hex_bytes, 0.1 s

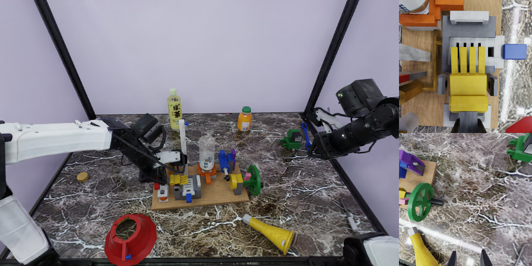R 324 430 409, -21 88 42, 96 10 28, 22. L -125 556 414, 39 92 6, 14 1 -99, 16. Camera 653, -1 65 76, 100 1 0

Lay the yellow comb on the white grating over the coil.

800800800800800800C877FB802808800800800FFF
